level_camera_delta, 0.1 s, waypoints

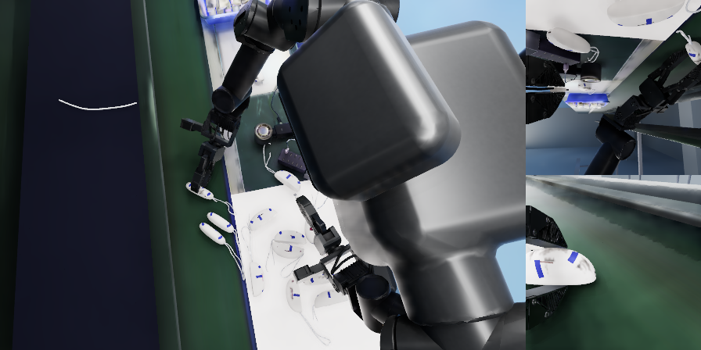R -216 1019 315, -38 56 -74, 26 83 50, 44. L 114 908 237, -45 18 87, -4 -98 18, 6. Camera 1040, 0 94 33, 100 0 0

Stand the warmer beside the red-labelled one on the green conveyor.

R500500500500500500513 L500499500500500500494
